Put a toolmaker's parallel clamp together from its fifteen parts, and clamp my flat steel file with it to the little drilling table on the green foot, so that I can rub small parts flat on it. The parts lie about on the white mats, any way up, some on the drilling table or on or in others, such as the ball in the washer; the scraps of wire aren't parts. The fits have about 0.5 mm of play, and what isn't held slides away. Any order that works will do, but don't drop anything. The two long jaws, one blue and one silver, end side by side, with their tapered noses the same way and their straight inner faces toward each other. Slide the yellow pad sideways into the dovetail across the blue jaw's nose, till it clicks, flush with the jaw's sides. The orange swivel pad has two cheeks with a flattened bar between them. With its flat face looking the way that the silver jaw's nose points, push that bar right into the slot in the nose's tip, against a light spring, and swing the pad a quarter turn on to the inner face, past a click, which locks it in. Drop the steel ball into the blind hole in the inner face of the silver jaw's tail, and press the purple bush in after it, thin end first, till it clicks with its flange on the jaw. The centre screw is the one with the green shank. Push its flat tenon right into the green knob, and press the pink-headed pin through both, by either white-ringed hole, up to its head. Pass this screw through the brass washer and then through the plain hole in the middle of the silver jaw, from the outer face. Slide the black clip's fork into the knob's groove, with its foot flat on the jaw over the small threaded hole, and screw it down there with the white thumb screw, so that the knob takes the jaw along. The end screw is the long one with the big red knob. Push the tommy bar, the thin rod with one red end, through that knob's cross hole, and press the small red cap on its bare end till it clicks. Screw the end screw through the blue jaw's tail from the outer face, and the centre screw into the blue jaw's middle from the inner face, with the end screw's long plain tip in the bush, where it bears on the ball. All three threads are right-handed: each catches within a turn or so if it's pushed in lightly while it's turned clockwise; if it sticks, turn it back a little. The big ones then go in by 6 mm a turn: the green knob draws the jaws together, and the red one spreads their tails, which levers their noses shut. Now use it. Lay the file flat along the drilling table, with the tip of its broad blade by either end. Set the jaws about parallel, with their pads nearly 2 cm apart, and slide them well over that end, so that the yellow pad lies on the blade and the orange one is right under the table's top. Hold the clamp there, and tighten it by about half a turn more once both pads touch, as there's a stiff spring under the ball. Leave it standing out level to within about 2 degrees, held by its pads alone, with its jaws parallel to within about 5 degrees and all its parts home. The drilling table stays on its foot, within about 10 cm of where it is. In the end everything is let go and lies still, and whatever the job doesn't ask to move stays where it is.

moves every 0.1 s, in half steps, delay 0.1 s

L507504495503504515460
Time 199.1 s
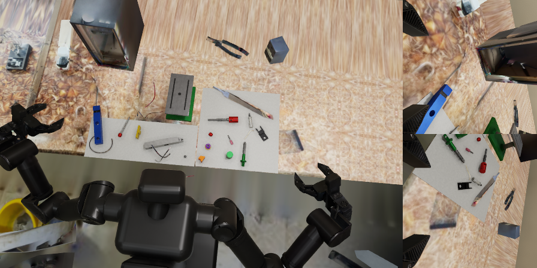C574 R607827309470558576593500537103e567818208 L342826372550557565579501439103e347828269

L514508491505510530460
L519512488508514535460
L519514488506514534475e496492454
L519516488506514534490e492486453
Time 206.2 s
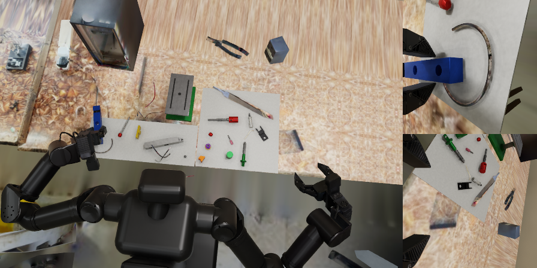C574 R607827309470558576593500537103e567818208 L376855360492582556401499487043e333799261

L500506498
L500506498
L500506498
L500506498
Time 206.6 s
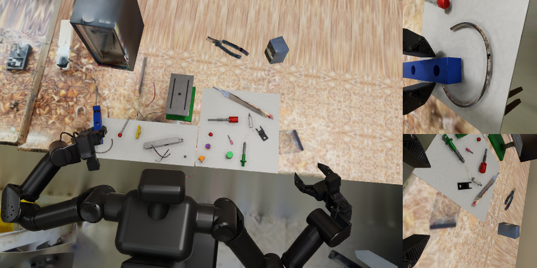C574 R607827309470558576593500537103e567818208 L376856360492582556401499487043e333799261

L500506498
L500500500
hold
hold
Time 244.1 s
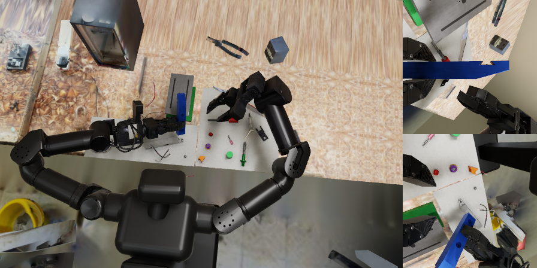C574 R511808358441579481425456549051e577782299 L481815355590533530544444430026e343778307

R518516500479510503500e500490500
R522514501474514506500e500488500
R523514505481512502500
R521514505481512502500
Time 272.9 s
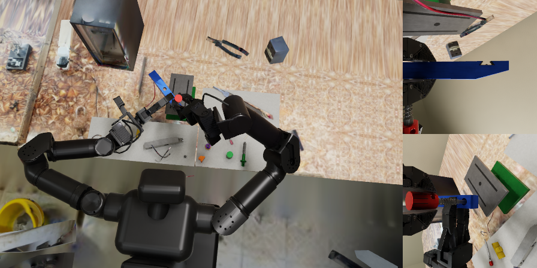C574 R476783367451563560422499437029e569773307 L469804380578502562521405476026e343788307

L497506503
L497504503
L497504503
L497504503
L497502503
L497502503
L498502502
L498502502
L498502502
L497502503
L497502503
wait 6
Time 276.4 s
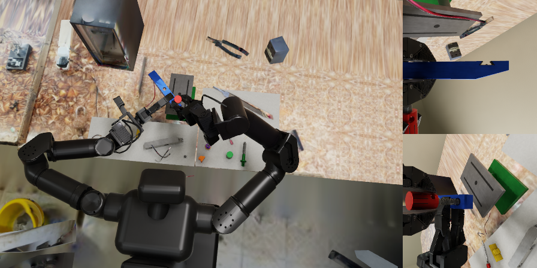C574 R474789368451563560422499437029e569777308 L469805381578502563521405476026e343788307

R498510502
R498510502
R498508502
R498508502
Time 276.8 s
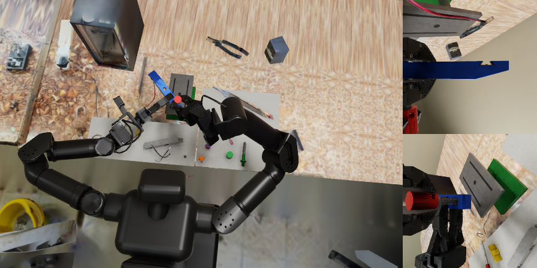C574 R474790369451563560422499437029e569778308 L469805381578502563521405476026e343788307

R495510503
R495510503
R498510502
R498508502
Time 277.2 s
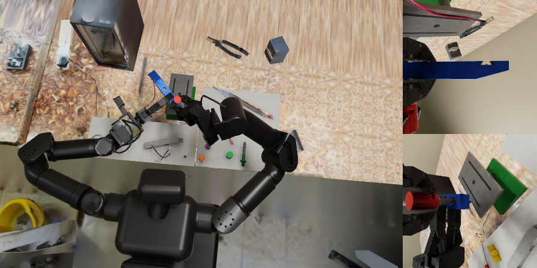C574 R474791369451563560422499437029e568779308 L469805381578502563521405476026e343788307

R498508502
R498508502
R497510503
R495510503
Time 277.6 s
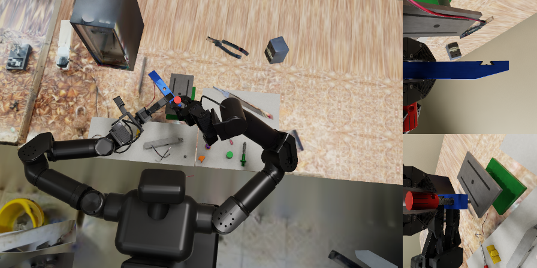C574 R474793369451563560422499437029e568780308 L469805381578502563521405476026e343788307

R498508502
R498506502
R498506502 L501498496
R498506502 L501498496
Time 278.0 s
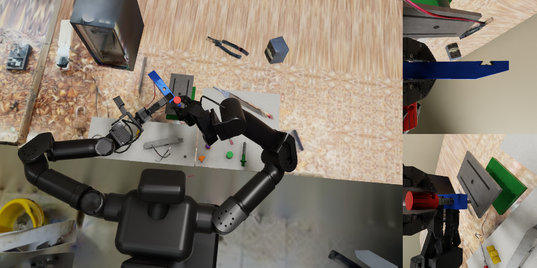C574 R473793370451563560422499437029e568780308 L468805381578502563522405477026e343788307

R498506500 L503498497
R500506500 L503496497
R500506500 L503496497
R500504500 L503496497
R500504500 L503496497
R500504500 L503496497
R500500500 L503496497
L503496497
R502500500
R504502501
hold
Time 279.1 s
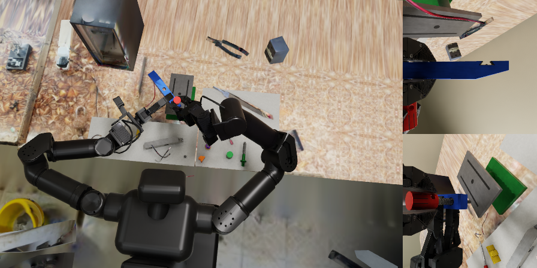C574 R473793369451563560422499437029e568780308 L468805381578502563521405477026e343788307

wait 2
R502502502500500500514
R502502502500500500511
R502502502500502500510
L495506505
L495508505
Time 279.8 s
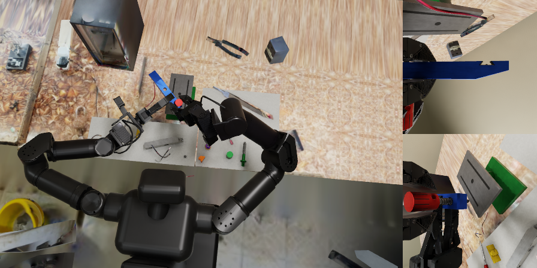C574 R473793369451563560422499437038e568780308 L469804380578501562521405476026e343788307

L497506505
L497506505
L495506505
L495506505
L495506505
L495506505
L495506505
L495506505
L497506503
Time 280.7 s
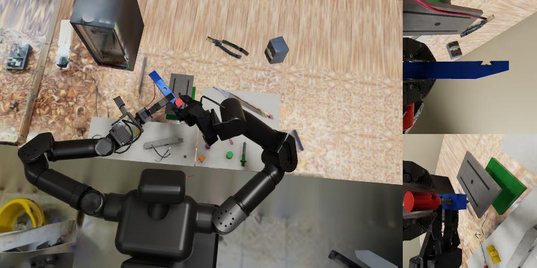C574 R474793369451563560422499437039e569780308 L469804380578501562521405476026e343788307

L498504502
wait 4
R508492494
R513486487
R516478483
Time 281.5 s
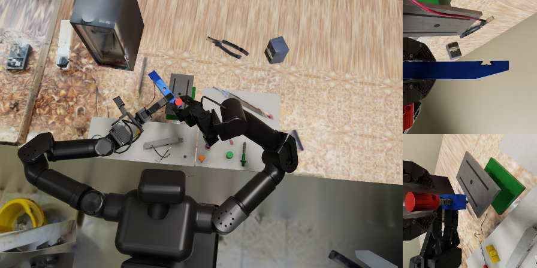C574 R475793369451563560422499438039e569780307 L469804380578502562521405476026e343788307

R518476484
R518476484
R518476484
R516476483
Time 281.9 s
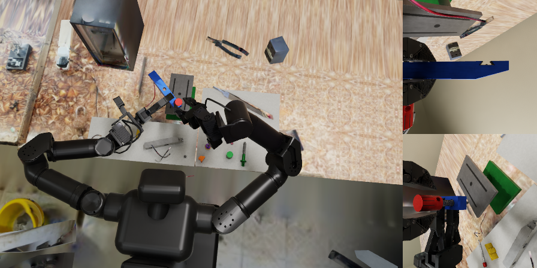C574 R478790365451564560422498438039e572778304 L469805380578502563521405476026e343788307

R516478485
R523484491498500498505
R528488496497502497505
R531490501497502497500
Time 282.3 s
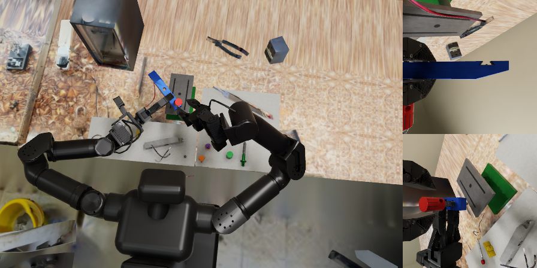C574 R482787362452565559422499438041e574775302 L469805380578502563521405476026e343788307

R531492499497502497500
R529492498494502499500
R529492498495504497500
R531492501497504497500
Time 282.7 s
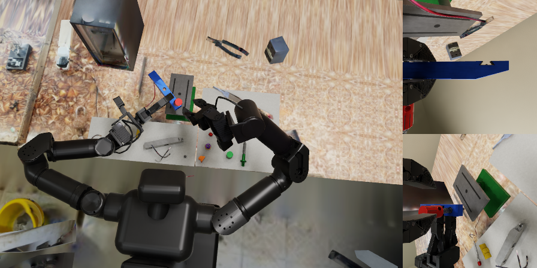C574 R488786362454568557421498439043e576773300 L469805380578502563521405476026e343788307

R531492499497502497500
R518494500
R518494500496504499500
R525496500494504499500
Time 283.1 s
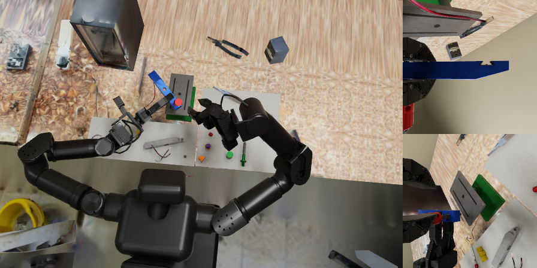C574 R493785361456570556420498440043e577771298 L469805380578502563521405476026e343788307

R531496501494506501500
R531496501494506501500
R533496499494506499500
R531494501494504499500
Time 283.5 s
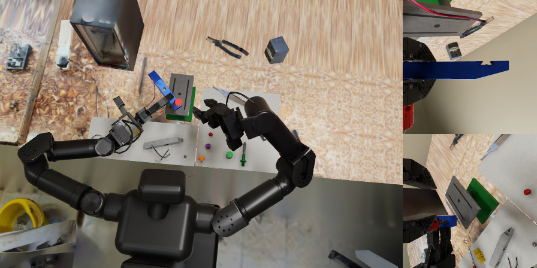C574 R498785361458573554418495443043e578769296 L469805380578502563521405476026e343788307

R531494501494504501500
R531494501494506501500
R520496501
R518498500498506502500 L501498504503502505490
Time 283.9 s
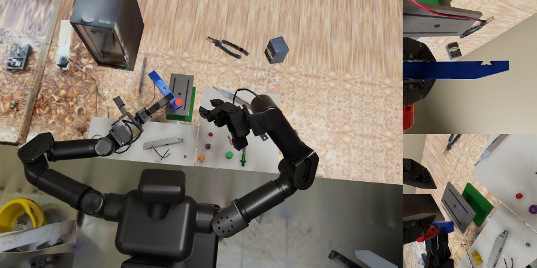C574 R504785361460575552416493446043e580768294 L469805380578502563521405476026e343788307

R525498500495508503500 L502496509504504509490
R531498501493508505500 L501490513504506509490
R531500501493510505500 L501486515506506508490
R531500501493510505500 L500484516506506508490
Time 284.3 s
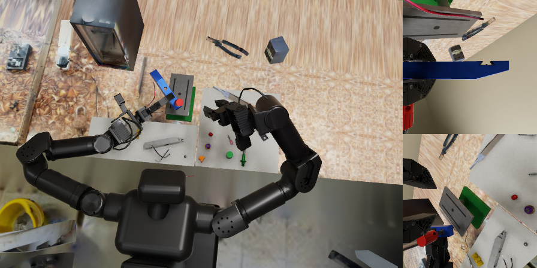C574 R509785361461577551414489451043e581768291 L469805381580506560526407475026e342786307

R531498501493510505500 L500486516506506510490
R522498501495506503500 L499486512505504505490
R520500503495508505500 L509488512506504508490
R520502501492510508500 L524494512508506512490
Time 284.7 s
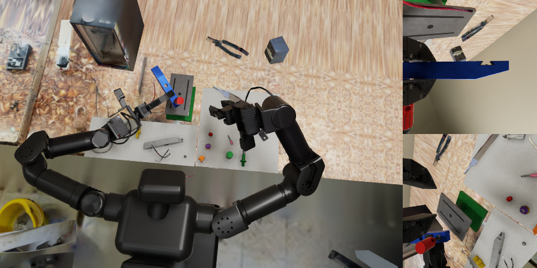C574 R514786361462578550411484457043e583768289 L470804384582509557530409471026e343785307

R526504502491512510500 L532492512508508512490
R526506504493514511500 L533494510508508512490
R518506502494510509500 L522492509508506510490
R510506500496506509500 L523494507506504508490
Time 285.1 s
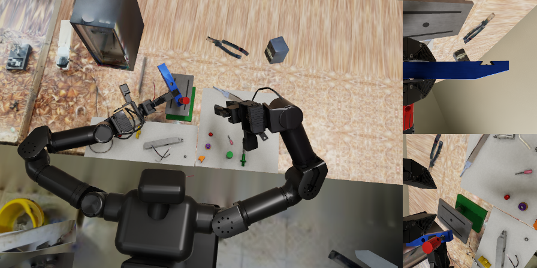C574 R519787361461578549409477465043e585769285 L475805385583514554536413466026e346783312

R508504502496506509500 L527498506506504508490
R510504502496508509500 L532498503506504508490
R506504499496508509500 L532500505505504507490
R508504500496508509500 L532502505505504507490
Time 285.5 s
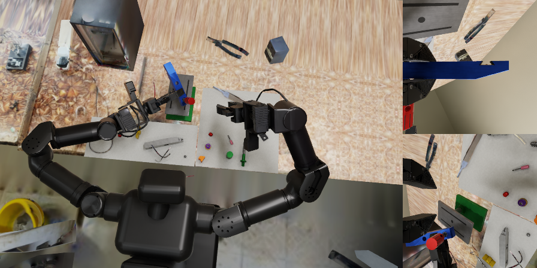C574 R521788362459577548409470471043e586771283 L480805386584517552540417462026e349782316

R506504499498506510500 L532502505506504508490
R506504501498506510500 L530502503506504508490
R504504501498506508500 L530502505505502507490
R502504502498506508500 L530502505505502507490
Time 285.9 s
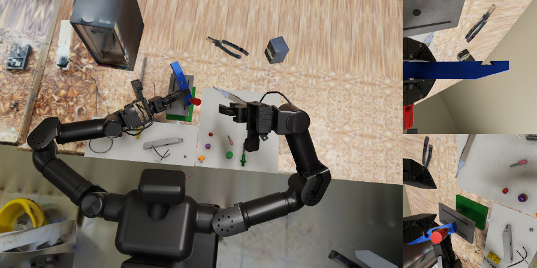C574 R522789362457576549410464476043e588772280 L486806387584519551544420458026e353781321

R502504500498504510500 L530502503505504505490
R502506500498504510500 L530504503505502505490
R503506503498506510500 L530504503505502507490
R502504502498506510500 L533502501505502505490
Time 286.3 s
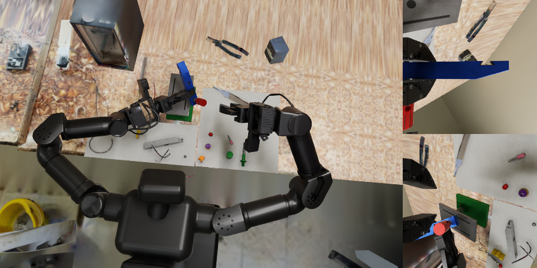C574 R523791363454574549411458480043e589774278 L491808387584522550547423456026e358780325

R502504500498506508500 L528502504505502505490
R500502500499504506500 L522502503
R497504503501502506500 L520502503501502504490
R495506505 L520502503503502503490
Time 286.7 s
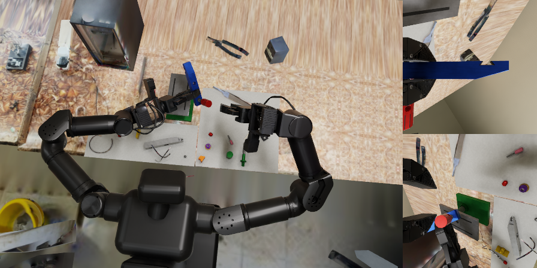C574 R523792363452572550413453484043e590775275 L496809388584524549548426454026e362779328

R495508505499502504500 L520500503
R493506505 L518502502503500503490
R493504503499502504500 L516504502
R493504503 L514500503
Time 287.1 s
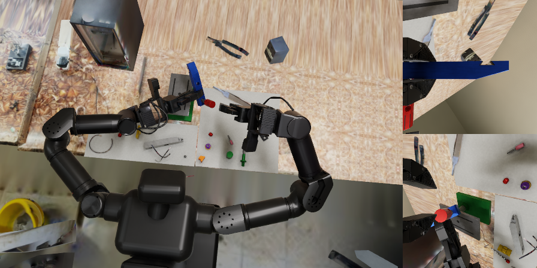C574 R522793364451571551414451486043e590776275 L500810387584525549550428452026e365779330

R495504503 L512500503502500502490
R495504503502500502500 L512502503
R495502503 L512498503
R496502501500500502500 L509498504502500502490
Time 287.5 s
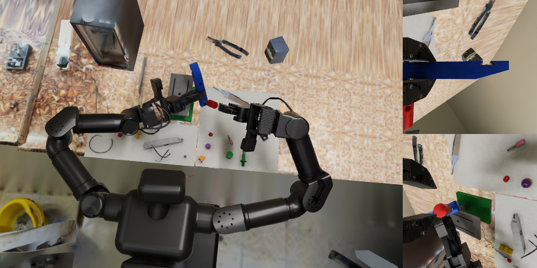C574 R522795365451571551414450486043e590776274 L502810387583526549550429451026e368779331

R495500503499502504500 L509500504
R495500503 L510498502
R496502501 L510498502502502500490
R496502501 L507498504
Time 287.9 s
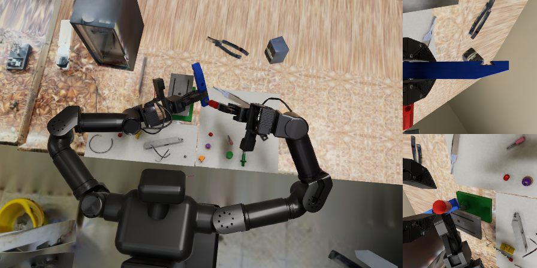C574 R521795365450570551415449488043e590777274 L504811387583526549551429451026e369779332

R496502501502500502500 L507500504503500503490
R495502503 L510500500
R498502502500500502500 L510498502
R496500501 L509496504
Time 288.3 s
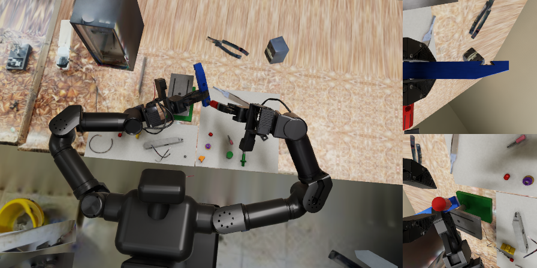C574 R521796366450570551415448488043e590777274 L506811387583527549552430450026e371778333

R495500503499500504500 L509498504
R495500503 L505498503
L502498502
L499498504
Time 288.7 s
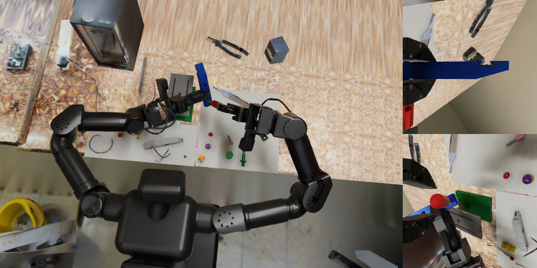C574 R520797366449569551416447488043e590777274 L507811387583527549552431450026e372778334

L501498504
L501496504
L499496504
L500496502
L500496502
L500496502
L500496502
L502496502
L502496502
L502496502
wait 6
R500500500524470477500
R500500500545440455500
R496492499551430448500
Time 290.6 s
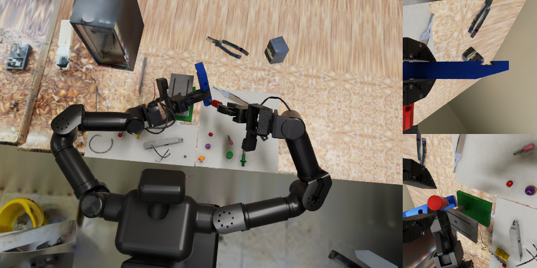C574 R521798366450569551414460470043e590778276 L507811388583527549552431450026e372778334

R494488499553430449500
R491490494555424447500
R495494495561418440500e523510444
R502494490570404426500e535496401
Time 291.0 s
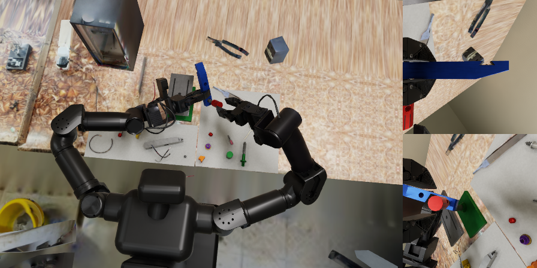C574 R520797368448568552427497432043e587780282 L507811388583527549552431450026e372778334

R507494479580388410500e540492380
R503508460584374394500e535494375
R501530441585368380500e529498383
R504552431583368371500e520502404
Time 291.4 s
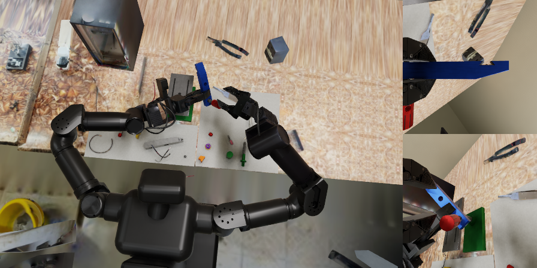C574 R519789374445558559458542420043e591780272 L507811388583527549552431450026e372778334

R509568434581374373500e513506433
R515572444556408400500e507504459
R522570456531440429500e504502472
R519552472511472461500
